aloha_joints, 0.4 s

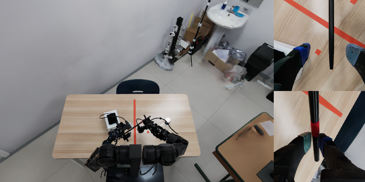R joints 30 40 -65 91 -33 27 -21, 338 -76 125, 62 32 -72, 60 40 70, 11. L joints 2 -31 26 116 -17 -23 53, 254 60 164, 47 -45 -76, -81 -55 -18, 57. Camera -197 29 1374, 56 -3 -83, -2 -100 3
[0.033, -0.535, 0.456, 2.020, -0.299, -0.397, 0.921, 0.62, 0.526, 0.704, -1.138, 1.597, -0.583, 0.476, -0.363, 0.12]

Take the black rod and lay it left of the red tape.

[0.033, -0.535, 0.456, 2.020, -0.299, -0.397, 0.921, 0.60, 0.530, 0.704, -1.136, 1.597, -0.582, 0.476, -0.363, 0.00]
